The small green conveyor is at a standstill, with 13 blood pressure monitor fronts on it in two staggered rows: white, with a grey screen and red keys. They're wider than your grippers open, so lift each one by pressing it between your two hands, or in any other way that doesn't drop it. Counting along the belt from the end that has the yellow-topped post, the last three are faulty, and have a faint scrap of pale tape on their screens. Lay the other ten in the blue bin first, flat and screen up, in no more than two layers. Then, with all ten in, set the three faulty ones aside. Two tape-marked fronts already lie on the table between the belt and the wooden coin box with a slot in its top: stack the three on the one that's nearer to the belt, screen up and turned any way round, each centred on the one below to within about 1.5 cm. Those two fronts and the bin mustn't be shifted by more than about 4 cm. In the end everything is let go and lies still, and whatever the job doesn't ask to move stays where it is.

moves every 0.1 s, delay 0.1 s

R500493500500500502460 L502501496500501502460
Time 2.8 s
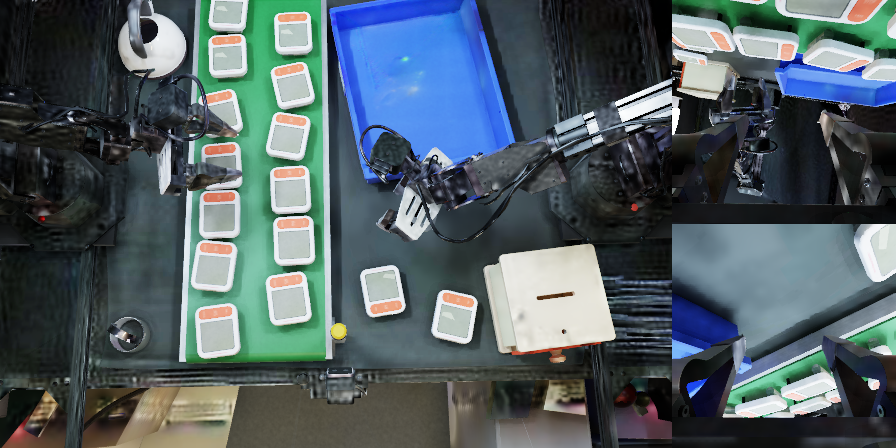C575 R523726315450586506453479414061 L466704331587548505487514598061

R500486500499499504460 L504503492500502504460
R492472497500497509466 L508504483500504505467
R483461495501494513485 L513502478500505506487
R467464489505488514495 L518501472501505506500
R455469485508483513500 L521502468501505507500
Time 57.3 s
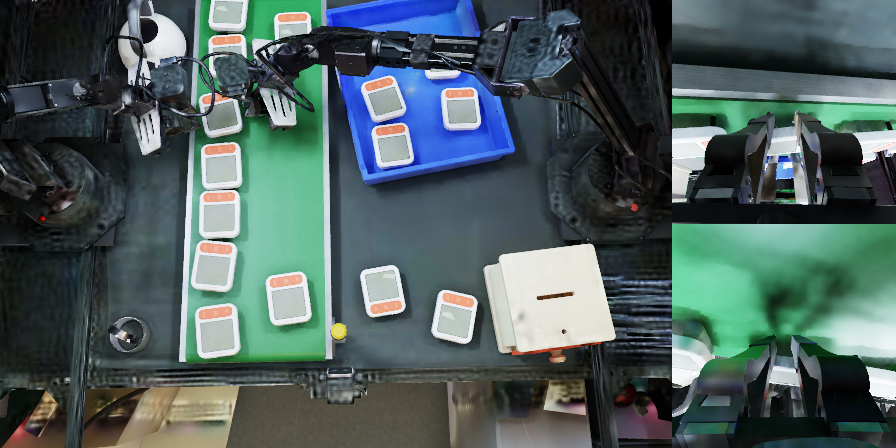C575 R463731362440579492523508403011 L443731357560578518480493598015

R500498501
R500498501
R500498502
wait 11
L506500501
R500500501 L512500503
R500499502 L515499504
R500499500 L516496504
L515495503
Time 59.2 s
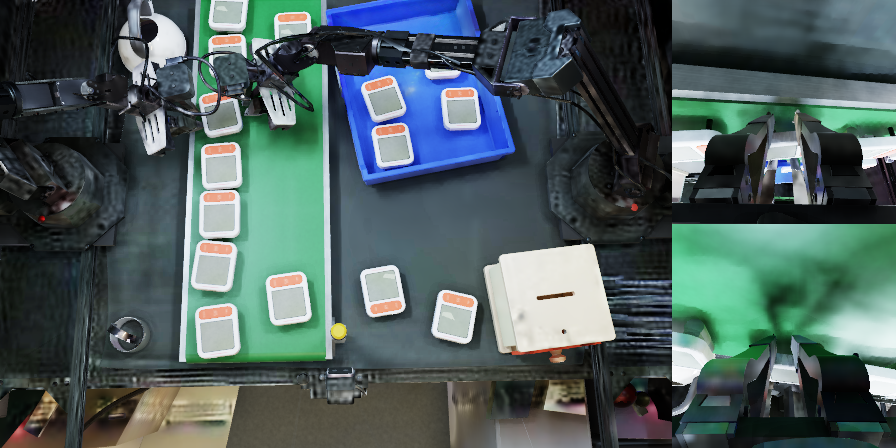C575 R463731362439579492523508403011 L444732358559579518478494597015

L515494504
R497498496500500501500 L513493503
R493495491500499502500 L511491504502500498500
R491490489500499503500 L506487503503500497500
R490487485500498504500 L504483504503501496500
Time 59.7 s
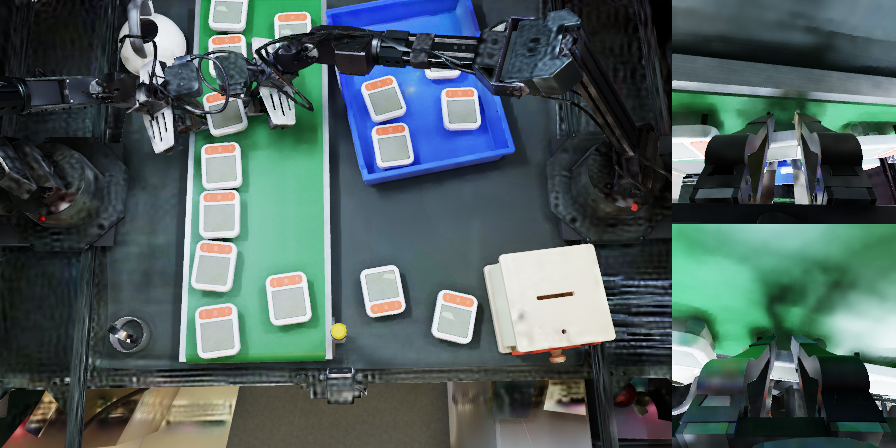C575 R463731363439579492523508403011 L446732358558579518478494597015

R491480485500498504500 L505475504503501496500
R491472484500498503500 L505470503503501497500
R500460489499498503500 L515459507503502497500
R508452493500498502500 L523449511504502497500
R526462503500498502500 L541456520504502497500
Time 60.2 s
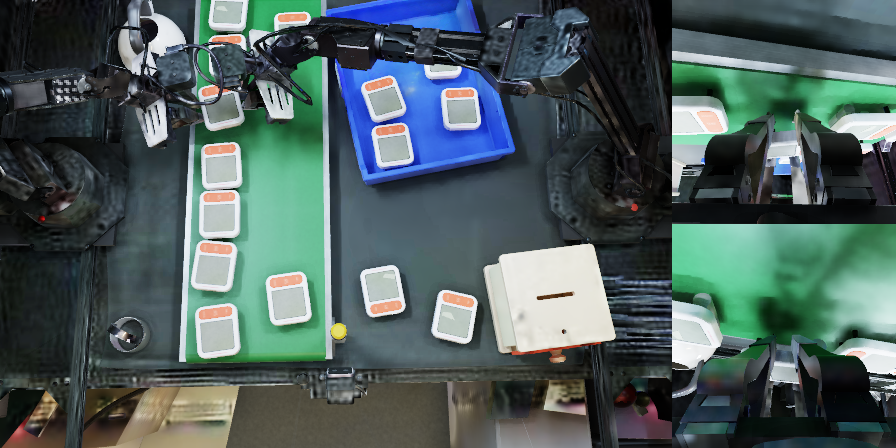C575 R463721363438578492523508403011 L447722359558579518476495597015

R541476509499498503500 L556466526504503497500
R552491514498499503500 L568478530503503498500
R556497518498500503500 L572482533503502497500
R558500520 L575484533503502497500
R559501519 L576483533503501496500
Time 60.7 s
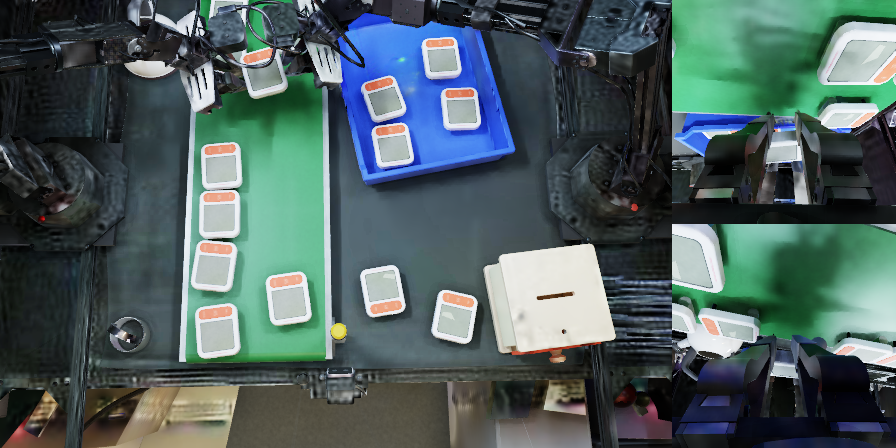C575 R486715376436576492523510403011 L470717371557580518479494598015

R559502519497500502500 L577483532503501496500
R559502518497499502500 L577482530503502496500
R558504518496499502500 L578480529503503496500
R558504518496499502500 L577480528502503496500
R557504519496499502500 L577479527502503496500
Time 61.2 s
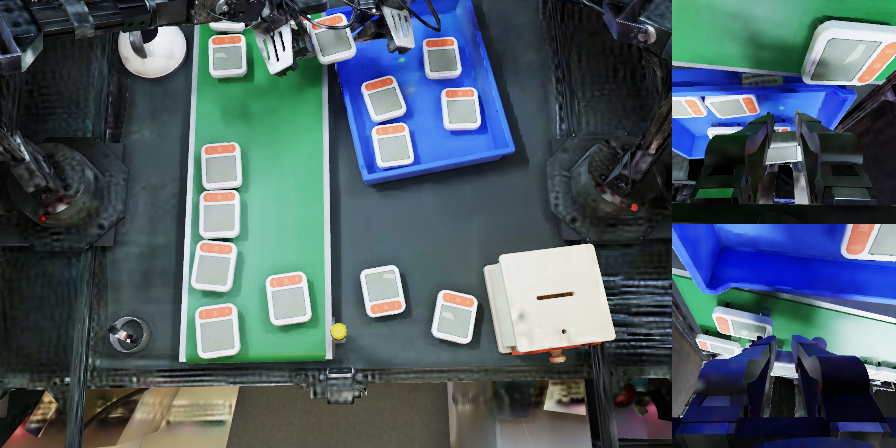C575 R515715391434575493523510403011 L499716386556581517479494598015

R556506518496499502500 L577478525502503496500
R548514515496499502500 L570486520503503496500
R541521511496499502500 L564493516503503495500
R523533502496499501500 L545504507503503495500
R508542495495499501500 L530510499503503494500
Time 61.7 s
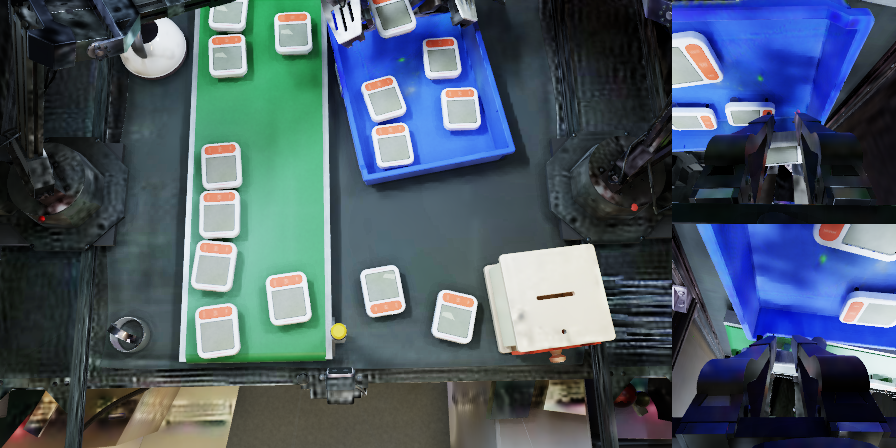C575 R536718402433574494522512403011 L520720398555582516480494598015

R497543489494498500500 L520507495503502494500
R495538488494499500500 L518501494504502494500
R493526486495499500500 L515492492503502494500
R492517485495498500500 L515484490503503494500
R492512484495497500500 L515480490503503495500
